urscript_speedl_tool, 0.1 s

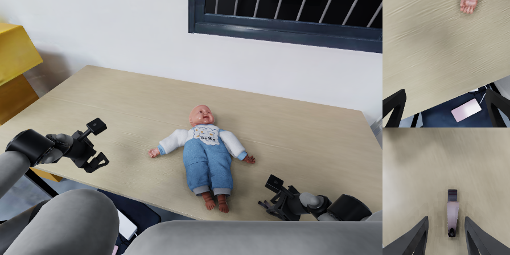R 280 654 260, -41 87 27, 59 2 81, 41. L -317 526 386, 23 87 43, 75 12 -65, 89. Base. Camera 691, 0 71 70, 100 0 0

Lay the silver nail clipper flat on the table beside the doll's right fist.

speedl(in_tool([-0.007, 0.011, 0.026, 0.00, 0.00, 0.00]), a=5) # right
rq_move(141) # right
speedl(in_tool([0.000, 0.000, 0.000, 0.00, 0.00, 0.00]), a=5) # left
rq_move(2) # left
set_base([0.000, 0.000, 0.00])
